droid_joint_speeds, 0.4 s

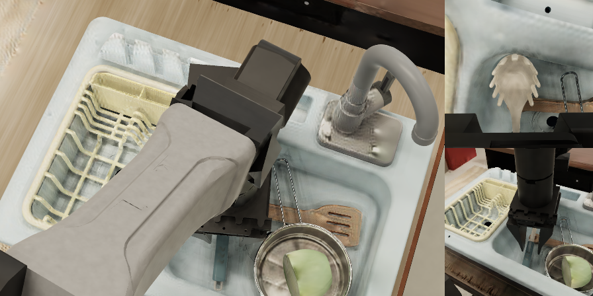R joints -9 85 47 -48 -2 -23, 204 -45 53, 9 1 -100, 25 -97 1, 29. Camera 53 -97 767, 32 12 -94, 34 -94 0

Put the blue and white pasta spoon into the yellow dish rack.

[0.00, 0.00, 0.00, 0.00, 0.00, 0.00, 0.60]
